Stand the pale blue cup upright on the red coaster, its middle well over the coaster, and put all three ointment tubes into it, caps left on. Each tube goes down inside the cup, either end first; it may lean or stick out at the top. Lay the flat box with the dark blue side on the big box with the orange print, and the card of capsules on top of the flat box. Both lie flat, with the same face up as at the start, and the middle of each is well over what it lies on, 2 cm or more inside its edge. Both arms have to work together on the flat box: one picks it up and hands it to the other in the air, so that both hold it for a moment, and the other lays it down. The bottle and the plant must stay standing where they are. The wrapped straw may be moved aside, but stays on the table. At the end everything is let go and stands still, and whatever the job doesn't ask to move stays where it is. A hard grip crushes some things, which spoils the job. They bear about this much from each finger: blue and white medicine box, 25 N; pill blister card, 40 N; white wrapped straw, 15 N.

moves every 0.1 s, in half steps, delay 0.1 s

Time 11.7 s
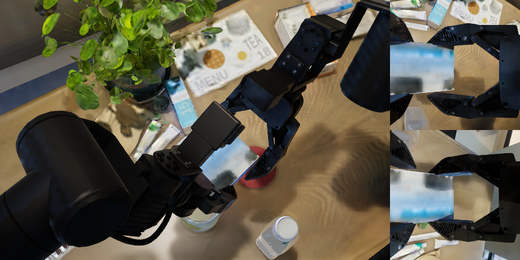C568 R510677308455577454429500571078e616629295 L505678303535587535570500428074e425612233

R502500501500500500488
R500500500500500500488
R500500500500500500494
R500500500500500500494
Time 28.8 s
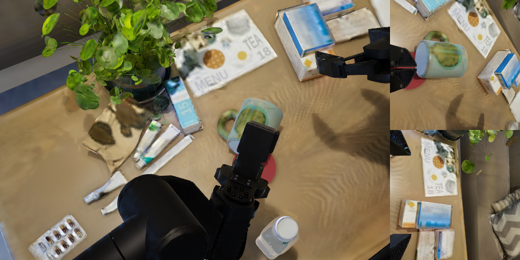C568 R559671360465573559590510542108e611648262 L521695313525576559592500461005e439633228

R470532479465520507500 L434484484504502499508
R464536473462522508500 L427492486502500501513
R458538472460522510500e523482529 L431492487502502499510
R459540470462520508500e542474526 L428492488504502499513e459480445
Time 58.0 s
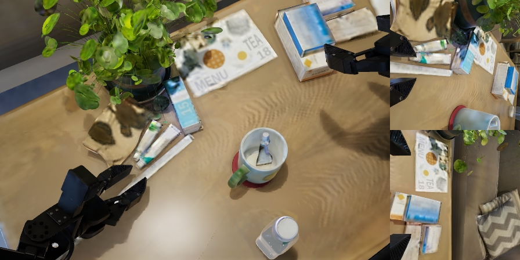C568 R564666364461564566586500550108e651594274 L471713312554557562576500434034e437641194

L502530499
L502514499
L502504499
L511498491
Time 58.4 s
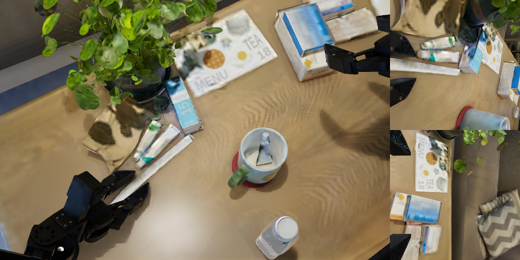C568 R564666364461564566586500550108e651594274 L471718312554557562576499435034e439642195

L522498481
L526500474
L528502473
L525502478
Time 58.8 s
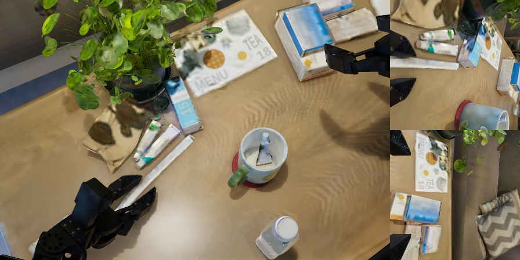C568 R564666364461564566586500550108e651594274 L475718309554557562576500435034e439642192

L520502479
L510490488
L501480496
L495466505
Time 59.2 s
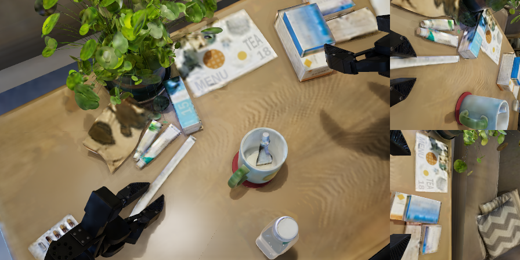C568 R564666364461564566586500550108e651594274 L479717305554557561575499434034e439642189

L490456507
L484468527
L481484547
L481494553
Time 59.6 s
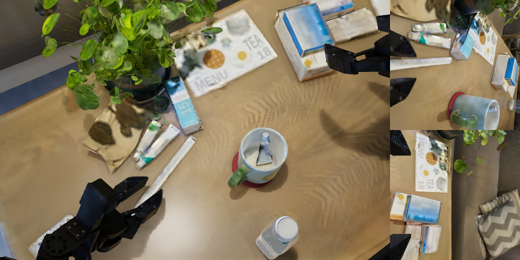C568 R564666364461564566586500550108e651594274 L478712308554557561575499434034e437641190

L483498547
L487500538
L490500528
L494498523
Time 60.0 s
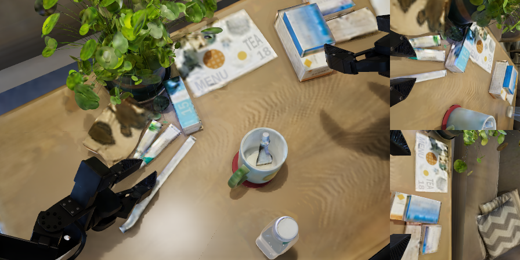C568 R564666364461564566586500550108e651594274 L475711316554557562576499435034e438642197

L495498519
L495498517
L493498517
L495498517
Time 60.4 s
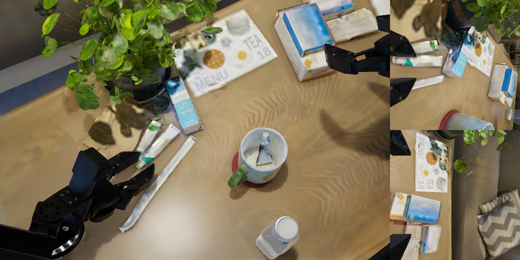C568 R564666364461564566586500550108e651594274 L474712320554557562576499435034e439642201

L495498517e509506511
L497498512e509506507
L495496509
L495498505
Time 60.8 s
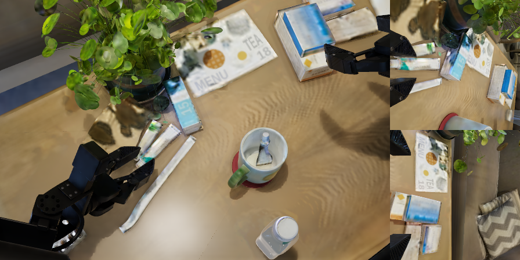C568 R564666364461564566586500550108e651594274 L474712322554557562575499434034e440643203

L495498503
L493498502
L495498503
L496498501
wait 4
L493506494497498503495
L487510488493498509495
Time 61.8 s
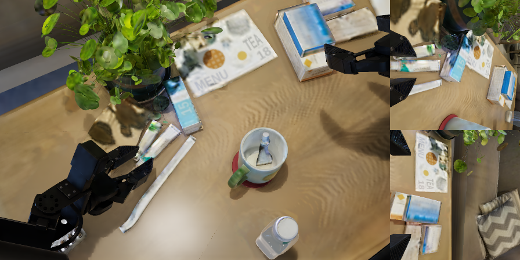C568 R564666364461564566586500550108e651594274 L473711322554558562576499435034e440643203

L485512486491500510491
L488512484492500508493
L493516488495502505500
L496522491
